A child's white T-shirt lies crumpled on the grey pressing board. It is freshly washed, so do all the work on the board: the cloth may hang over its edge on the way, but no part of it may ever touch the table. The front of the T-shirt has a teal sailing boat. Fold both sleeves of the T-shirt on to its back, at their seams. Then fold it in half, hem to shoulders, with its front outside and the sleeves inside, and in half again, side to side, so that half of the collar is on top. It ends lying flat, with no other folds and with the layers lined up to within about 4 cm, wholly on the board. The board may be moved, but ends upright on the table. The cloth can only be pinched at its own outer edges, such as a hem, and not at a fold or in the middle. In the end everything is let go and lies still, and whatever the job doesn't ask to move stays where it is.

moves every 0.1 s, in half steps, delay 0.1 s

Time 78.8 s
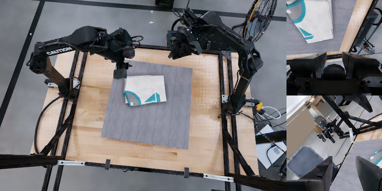C571 R528673349426514434458566562028 L486679346551585515501482598032

hold
hold
hold
hold
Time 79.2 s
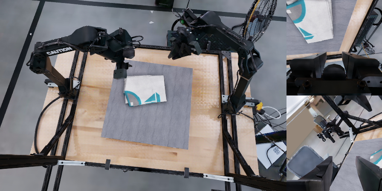C571 R528673349426515434458567562028 L486679346551585515501482598032

hold
hold
hold
hold
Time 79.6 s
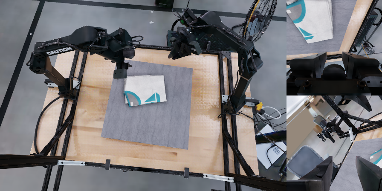C571 R528673349426515434458567562028 L486679346551585515501482598032

hold
hold
hold
hold
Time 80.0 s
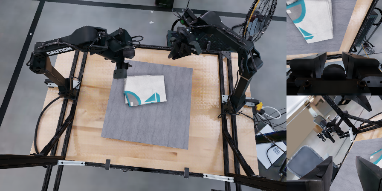C571 R528673349426515434458567562028 L486679346551585515501482598032

hold
hold
hold
hold
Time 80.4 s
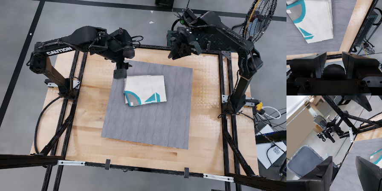C571 R528673349426515434458567562028 L486679346551585515501482598032

done
